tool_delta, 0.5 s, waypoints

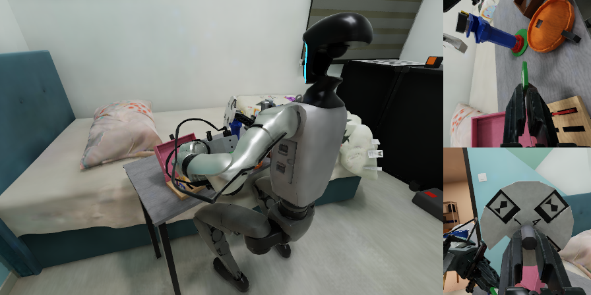R 50 237 663, -85 -52 -7, -16 14 98, 15. L -12 340 588, 40 41 82, 24 82 -52, 4. Camera 563, 0 49 87, 100 0 0

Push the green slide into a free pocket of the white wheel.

R500500500500499500485 L522494494536508464496
